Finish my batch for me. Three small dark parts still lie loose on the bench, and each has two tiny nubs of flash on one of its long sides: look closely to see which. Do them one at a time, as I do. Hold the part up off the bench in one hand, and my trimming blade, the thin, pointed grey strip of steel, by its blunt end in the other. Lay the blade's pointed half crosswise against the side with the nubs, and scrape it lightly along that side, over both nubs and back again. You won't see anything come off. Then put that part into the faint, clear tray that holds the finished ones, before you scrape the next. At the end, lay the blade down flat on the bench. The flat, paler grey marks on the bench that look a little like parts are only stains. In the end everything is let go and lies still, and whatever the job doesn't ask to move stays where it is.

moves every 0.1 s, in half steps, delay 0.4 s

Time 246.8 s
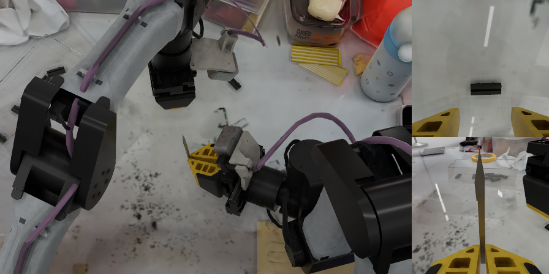C566 R505700328412520543544501590004 L498709361500600497517497401043

L500496502
hold
hold
hold
hold
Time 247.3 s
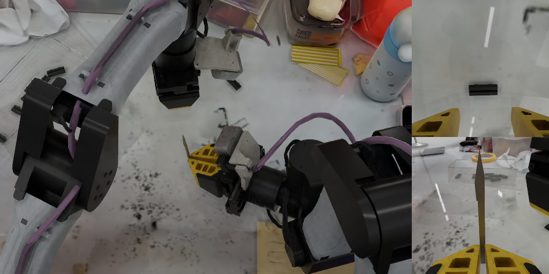C566 R505700328412520543544501590004 L499708361500600498517498401043

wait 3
L498510502
L500518502
L500524502
L500526500
L498526500
L498526500
L498526498
L498526498
L498526500
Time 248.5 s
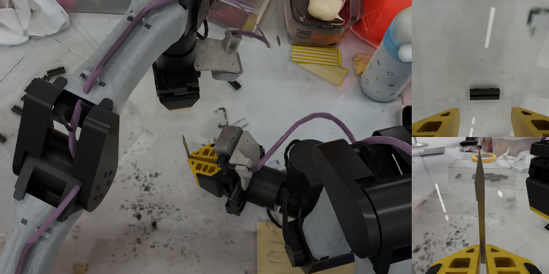C566 R505700329412520543544501590004 L500709361500600498517498401043

L498526498
L498520498
L498516498
L496514498
L496514498
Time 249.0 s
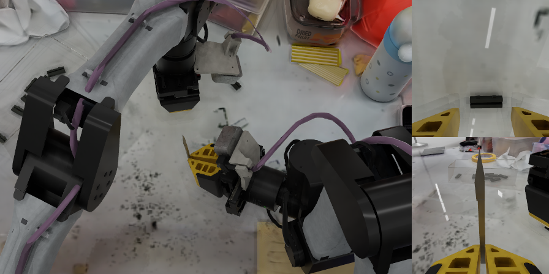C566 R505700329412520543544501590004 L500712361501600498517498401043

L496514496
L496512496
L498510498
L498506500
hold
